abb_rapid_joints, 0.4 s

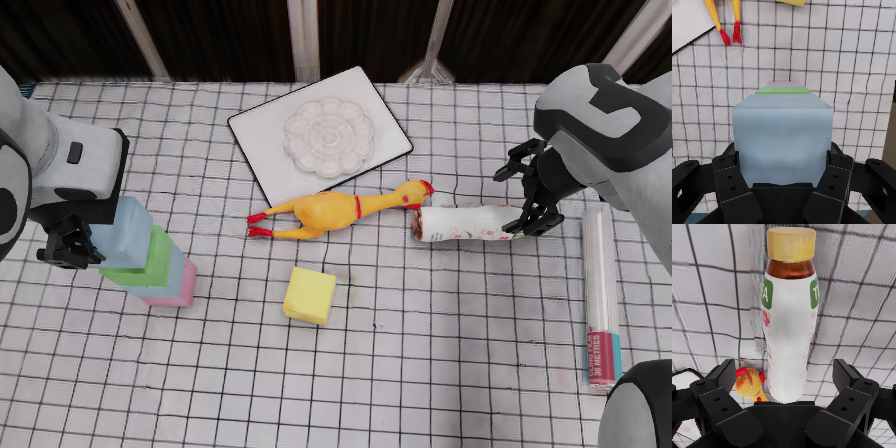R joints 3 29 -14 -110 38 125 4, 593 -280 105, -4 41 -91, -100 -8 0, 85. L joints 4 -14 0 -137 0 123 49, 458 284 287, 0 0 -100, -100 -1 0, 61. Camera 250 -5 857, 36 0 -93, 3 -100 1
T_ROB_R: MoveAbsJ [2.7,29.0,-14.4,-110.2,38.3,124.5,4.4], vmax, fine, tool0;
T_ROB_R: g_MoveTo 85.0;
T_ROB_L: MoveAbsJ [4.0,-13.9,0.3,-136.6,0.1,122.6,48.9], vmax, fine, tool0;
T_ROB_L: g_MoveTo 61.3;

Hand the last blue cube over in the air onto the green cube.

T_ROB_R: MoveAbsJ [2.7,28.6,-14.4,-110.7,38.3,124.5,4.3], vmax, fine, tool0;
T_ROB_L: MoveAbsJ [4.0,-12.7,0.3,-138.3,0.1,125.5,48.9], vmax, fine, tool0;
T_ROB_L: g_MoveTo 21.4;
